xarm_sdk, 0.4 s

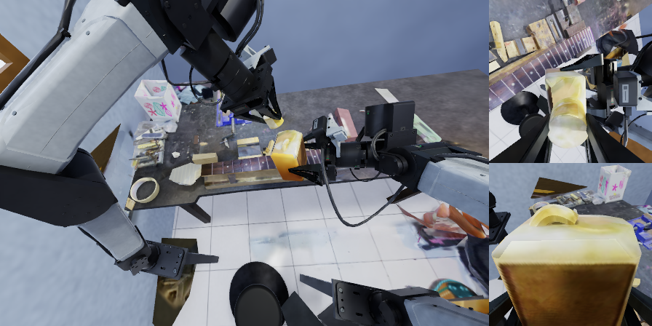R 291 -75 197, 10 92 -37, 99 -11 -1, 81. L 313 1 309, 11 -59 -80, -20 -80 57, 32. Camera 46 -13 564, 49 16 -86, 18 -98 -8
right.set_servo_cartesian([291.5, -74.9, 197.2, -177.9, -68.2, 81.7])
right.set_gripper_position(703)
left.set_servo_cartesian([312.7, 1.4, 309.0, 144.8, -11.7, -5.6])
left.set_gripper_position(276)

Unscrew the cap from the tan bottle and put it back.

right.set_servo_cartesian([306.3, -64.7, 213.4, -207.5, -61.9, 112.0])
right.set_gripper_position(574)
left.set_servo_cartesian([312.7, 1.4, 309.1, 144.8, -11.7, -5.6])
left.set_gripper_position(138)
